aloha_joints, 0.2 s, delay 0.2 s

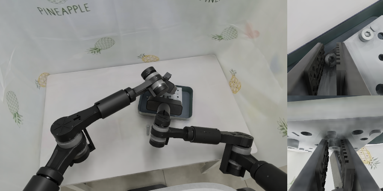R joints 134 -95 18 90 -6 -109 87, 531 -146 93, 67 -25 -70, 36 93 1, 12. L joints 17 115 -4 -40 -63 57 -19, 605 -166 87, 31 -39 -87, -76 -65 1, 12. Camera 73 37 943, 50 -9 -86, -17 -99 0
[0.290, 2.014, -0.071, -0.704, -1.102, 0.998, -0.332, 0.15, 2.331, -1.663, 0.306, 1.574, -0.111, -1.900, 1.516, 0.15]

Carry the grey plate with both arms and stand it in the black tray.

[0.293, 2.015, 0.042, -0.661, -1.192, 0.923, -0.307, 0.00, 2.299, -1.648, 0.281, 1.537, -0.117, -1.846, 1.537, 0.00]
